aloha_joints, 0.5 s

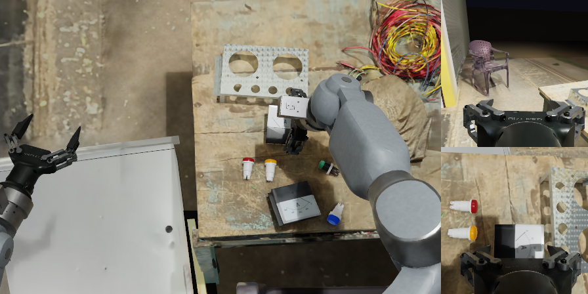R joints 18 59 -98 54 39 -1 -40, 642 -260 45, 23 24 -94, 97 1 24, 101. L joints 85 -77 -34 -117 -12 26 6, 539 210 210, 95 -17 -26, -18 -98 1, 102. Camera 142 -161 1227, 34 3 -94, 10 -100 0
[1.479, -1.351, -0.585, -2.043, -0.211, 0.459, 0.100, 1.00, 0.323, 1.023, -1.705, 0.936, 0.680, -0.022, -0.697, 0.99]

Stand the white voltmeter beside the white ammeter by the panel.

[1.479, -1.351, -0.585, -2.043, -0.211, 0.459, 0.100, 1.00, 0.421, 0.966, -1.723, 1.055, 0.662, -0.054, -0.770, 1.00]
